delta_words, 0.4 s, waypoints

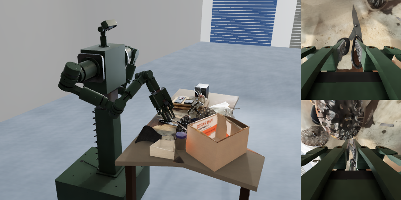R 152 754 1744, 46 88 10, -82 47 -32, 8. L 126 836 1871, 46 82 -34, -60 0 -80, 28. Camera 859, 0 34 94, 100 0 0

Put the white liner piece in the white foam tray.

R left 32 up 53 near 74 cw 4 tipleft 3 close 8 L tipaway 0 close 12
